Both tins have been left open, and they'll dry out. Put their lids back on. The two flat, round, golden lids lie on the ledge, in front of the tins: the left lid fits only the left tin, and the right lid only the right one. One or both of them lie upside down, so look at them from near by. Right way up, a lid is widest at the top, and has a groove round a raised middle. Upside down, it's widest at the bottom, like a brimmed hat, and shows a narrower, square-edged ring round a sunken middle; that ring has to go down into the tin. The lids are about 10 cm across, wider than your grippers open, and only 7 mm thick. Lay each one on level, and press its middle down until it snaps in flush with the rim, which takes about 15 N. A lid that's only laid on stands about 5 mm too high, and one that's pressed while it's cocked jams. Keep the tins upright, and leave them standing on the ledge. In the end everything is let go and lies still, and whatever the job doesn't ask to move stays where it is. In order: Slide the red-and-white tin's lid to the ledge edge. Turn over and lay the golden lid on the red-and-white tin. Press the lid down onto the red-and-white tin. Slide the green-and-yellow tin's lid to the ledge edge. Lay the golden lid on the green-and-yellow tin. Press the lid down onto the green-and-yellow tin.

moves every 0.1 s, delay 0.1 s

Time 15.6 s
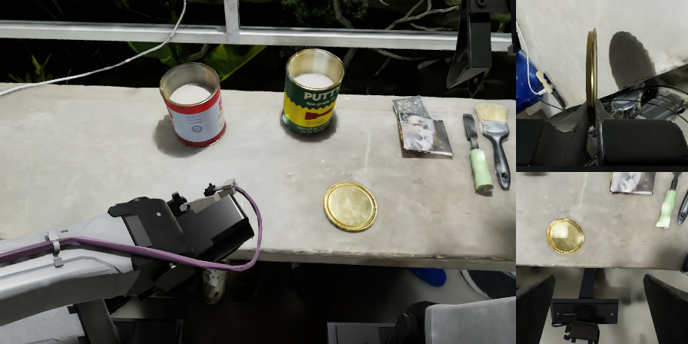C561 R567573321500588548600499501087 L448628298459565564535576444006

L499498501
hold
hold
hold
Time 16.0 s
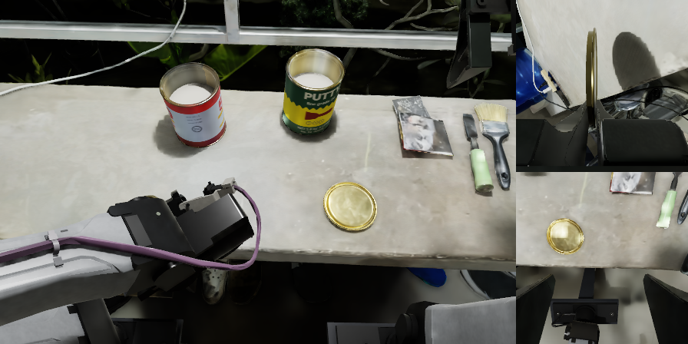C561 R567573321500588548600499501087 L448627298458564565533577446007

hold
L500494503502498494495
L500487506505496489495
L500475512509493479495
L501469516512491473495
L502465518513491470495
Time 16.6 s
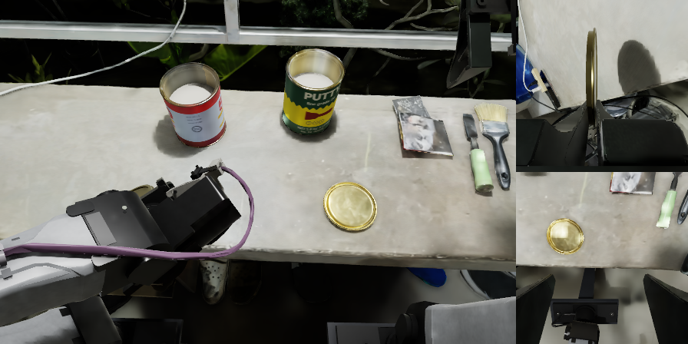C561 R567573321500588548600499501087 L447621301463563568549576456007

L503466518512492470495
L504468517511494469495
L505468517511495469495
L507469518511495468495
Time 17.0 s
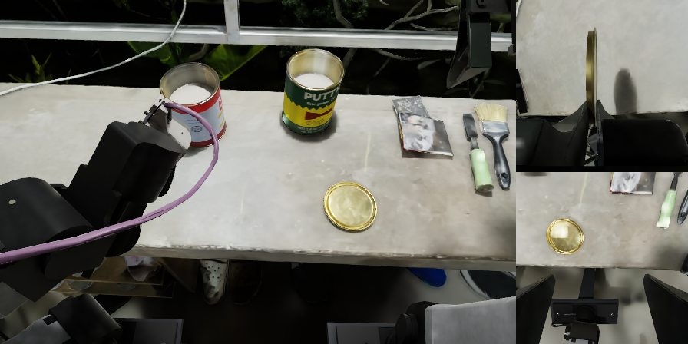C561 R567573321500588548600499501087 L444608307473559576577561480007

L510470519511496467495
L513474520511496465495
L515476521510497462495
L518480522509497460495
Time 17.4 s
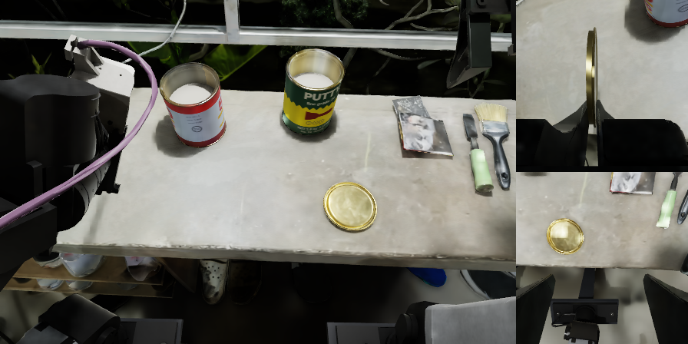C561 R567573321500588548600499501087 L442597313481553583594535499006

L521483524508499459495
L525488525507500457495
L526492525505501456495
L528499526503503455495
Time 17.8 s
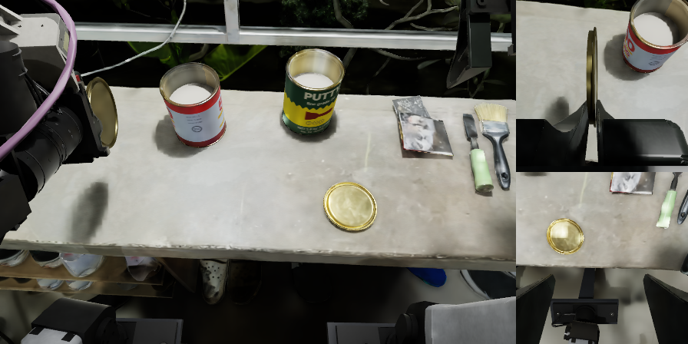C561 R567573321500588548600499501087 L442591321491546588599498511007

L530502526502504455495
L532511525499505454495
L532522522496507454495
L531529520494507453495
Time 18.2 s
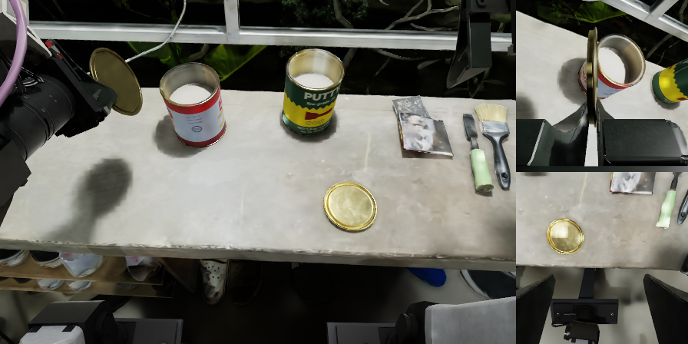C561 R567573321500588548600499501087 L445588332506538593590457512007

L531530519493508453495
L531530518492508453495
L530531517491508453495
L527531513490507457495
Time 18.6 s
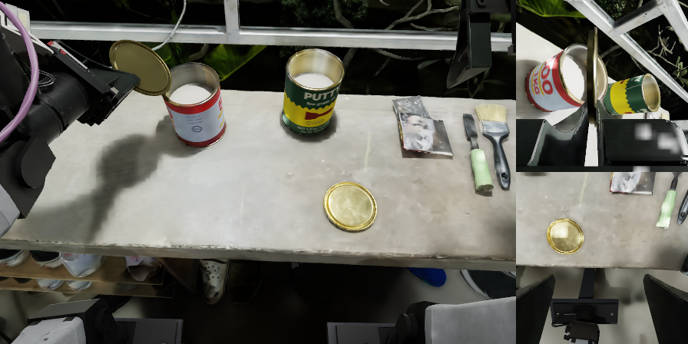C561 R567573321500588548600499501087 L450593343522527594564424507007

L524530509489507460495
L521529507490506464495
L518530506490506466495
L517535505489506468495
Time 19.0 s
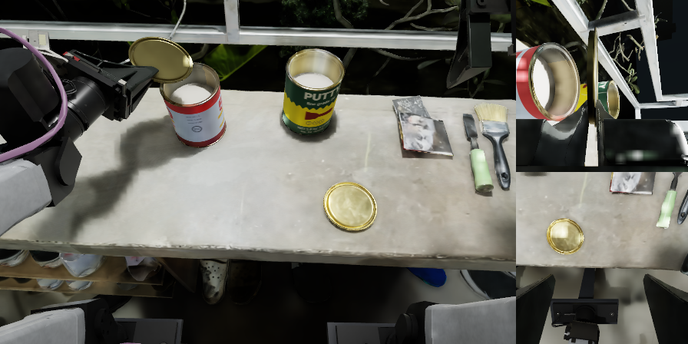C561 R567573321500588548600499501087 L455597351532515593534406504007

L517539505489506468495
L515534499489506476495
L513528493488506484495
L512516490492506491495
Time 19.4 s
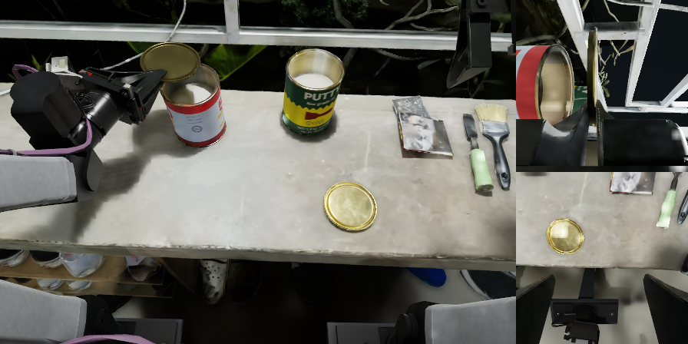C561 R567573321500588548600499501087 L456604355535509593509401507006

L512511490495506495495
L511513490495506497495
L511513490496506498495
L510512491496505498495
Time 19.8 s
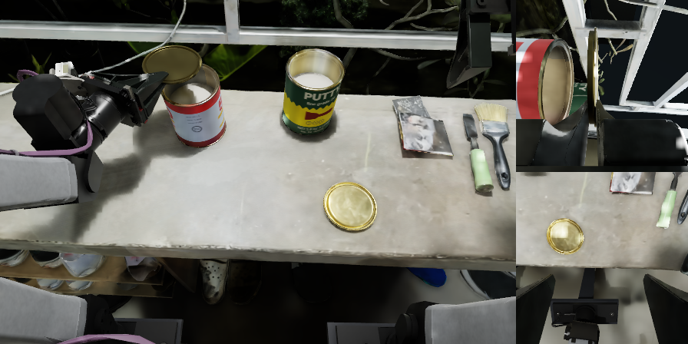C561 R567573321500588548600499501087 L457605355537510592504401509007

L507508494497503499495
L504504497
L501502499
hold
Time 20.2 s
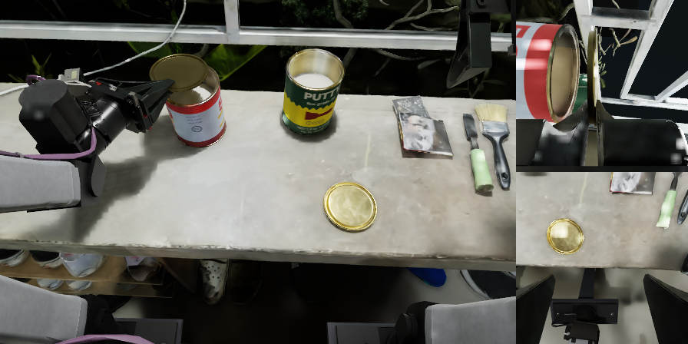C561 R567573321500588548600499501087 L459607353540512591503401511007

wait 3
L503504501501500500495
L505507502
L507509503501500499495
L504508503
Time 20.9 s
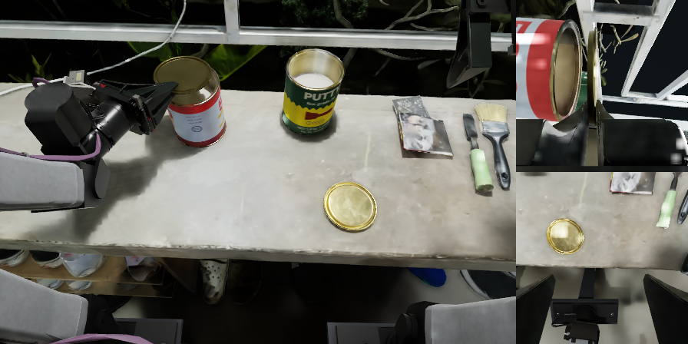C561 R567573321500588548600499501087 L461609353542511590503401511007

L502507503
L499506503
L498507503501497499495
L498507503501497499495
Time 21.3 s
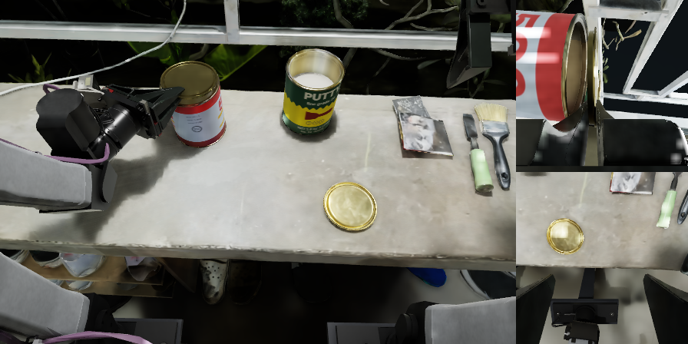C561 R567573321500588548600499501087 L463611353543511590503401510007

L497506503
L497503503
L498501502
L498500502
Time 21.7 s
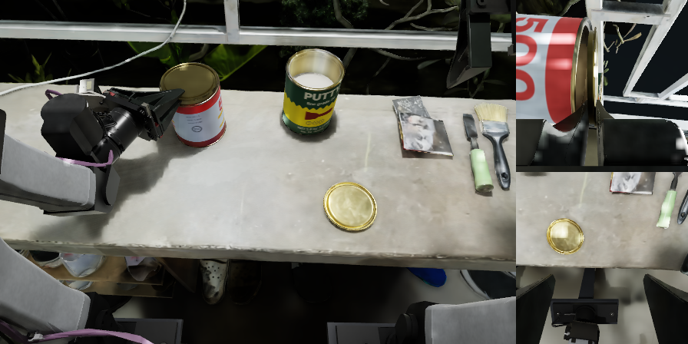C561 R567573321500588548600499501087 L462613353542510590502401510007

L498500501
L498500501
L498500501
hold
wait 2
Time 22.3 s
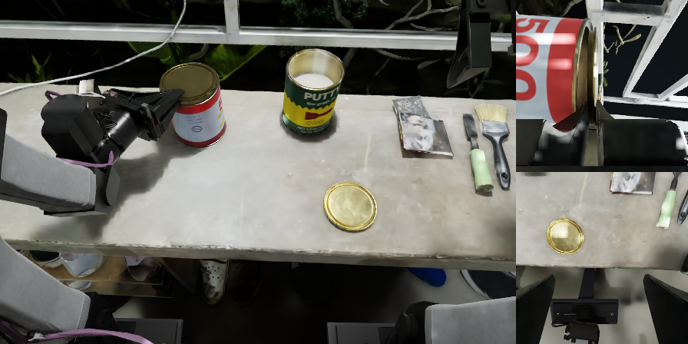C561 R567573321500588548600499501087 L462613353541510591502401510007

hold
L500499501500500500514
hold
L500498501500500500506
L500501500
L500500499
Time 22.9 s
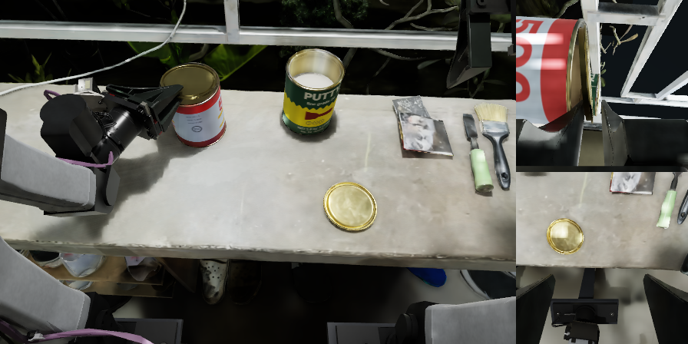C561 R567573321500588548600499501087 L462612353541509591501400509016

L499498499
L497498494
L495498490
L493498483
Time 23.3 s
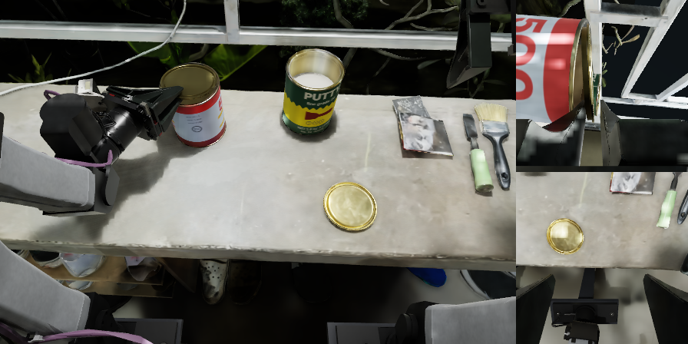C561 R567573321500588548600499501087 L462612353541510591501401511014

L490498478
L487491475499501502500
L487484475497502504500
L490468484493502508496
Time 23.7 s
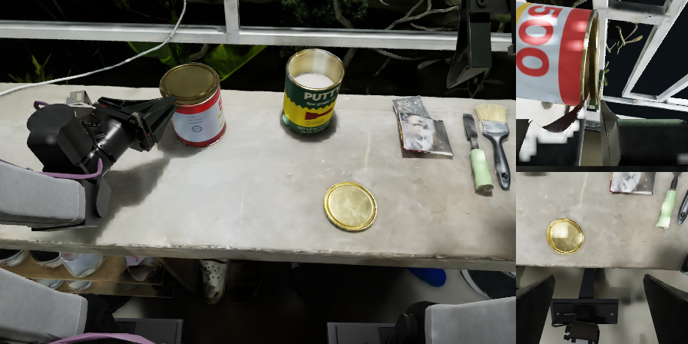C561 R567573321500588548600499501087 L459614346539516591500402517014

L494450495492503511500
L499438514496500513495
L501435528500496514500
L507458536498488513500
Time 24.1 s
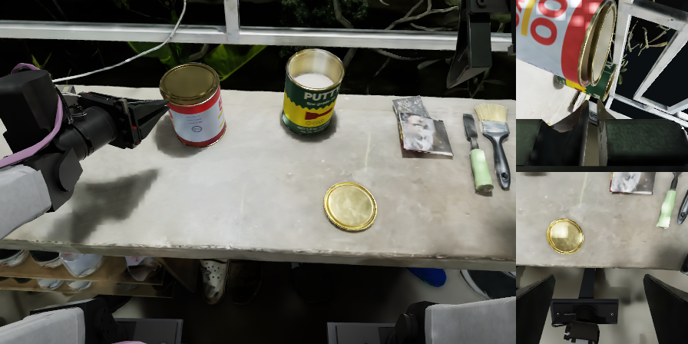C561 R567573321500588548600499501087 L458607343539540583505409541007

L509476541496482511500
L507494543495479509495
L502505542495477506495
L495508532499481504500
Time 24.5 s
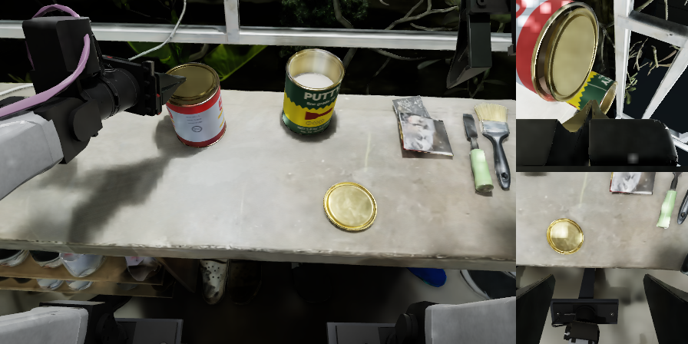C561 R567573321500588548600499501087 L465605353525552582511415551000

L492507522502487502500
L491501515504491501500
L494502509503495500500
L497502504501497500500
